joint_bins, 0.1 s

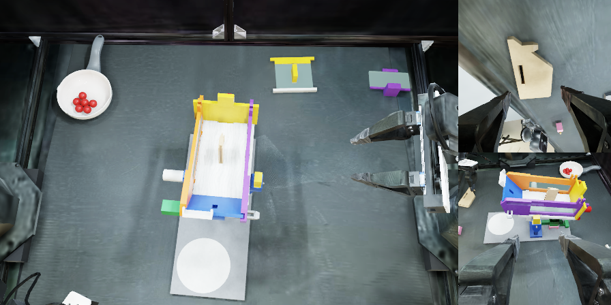R joints -10 -55 49 8 34 -8, 28 -191 305, 7 88 -48, 100 -8 0, 45. L joints -48 2 40 12 36 144, -239 212 53, -9 -24 -97, 93 -36 1, 58. Camera -173 -23 868, 35 2 -94, 2 -100 -1

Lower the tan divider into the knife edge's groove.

128 128 128 128 128 128 196 128 128 128 128 128 128 253
